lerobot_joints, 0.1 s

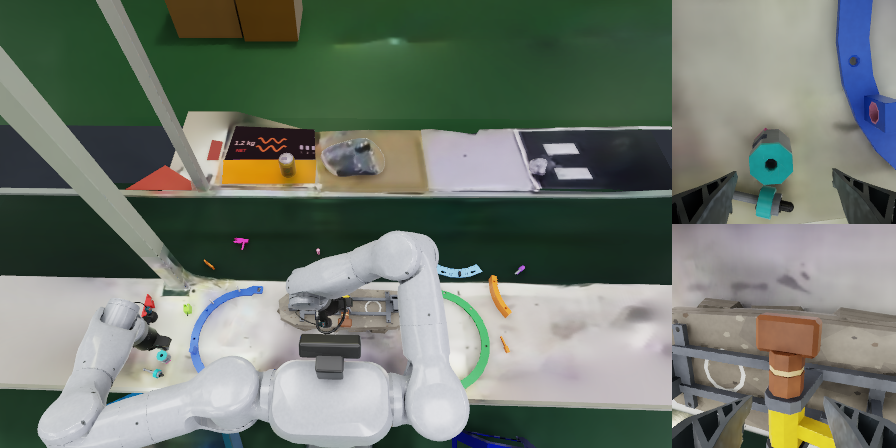R joints 21 -96 -39 -101 14 4 67, 300 0 135, 11 -32 -94, 0 95 -32, 37. L joints 12 18 17 -94 -51 54 -36, 179 552 93, -1 -2 -100, -12 -99 2, 52. Camera -124 -32 1317, 53 4 -85, 3 -100 -2
{"right_j1.pos": 21.0, "right_j2.pos": -95.9, "right_j3.pos": -39.2, "right_j4.pos": -100.7, "right_j5.pos": 13.9, "right_j6.pos": 3.5, "right_j7.pos": 66.8, "right_grip.pos": 45, "left_j1.pos": 12.3, "left_j2.pos": 17.8, "left_j3.pos": 17.4, "left_j4.pos": -93.8, "left_j5.pos": -51.4, "left_j6.pos": 54.0, "left_j7.pos": -36.2, "left_grip.pos": 62}

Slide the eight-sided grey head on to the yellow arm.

{"right_j1.pos": 21.0, "right_j2.pos": -95.9, "right_j3.pos": -39.2, "right_j4.pos": -100.7, "right_j5.pos": 13.9, "right_j6.pos": 3.5, "right_j7.pos": 66.8, "right_grip.pos": 46, "left_j1.pos": 18.0, "left_j2.pos": 17.1, "left_j3.pos": 14.3, "left_j4.pos": -92.9, "left_j5.pos": -55.5, "left_j6.pos": 52.1, "left_j7.pos": -33.8, "left_grip.pos": 63}
